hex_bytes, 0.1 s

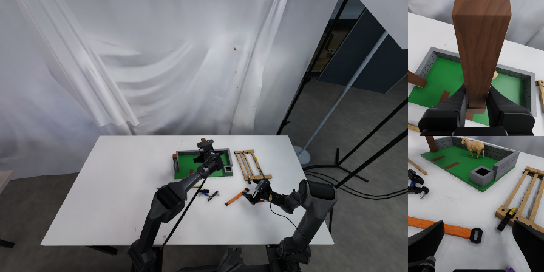R 254 921 428, -61 51 61, 70 -1 71, 100. L 6 791 567, -19 70 69, 95 -4 31, 24. Camera 967, 0 75 66, 100 1 0

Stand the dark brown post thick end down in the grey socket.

8008008008008008000007B68768087E3829833FFF
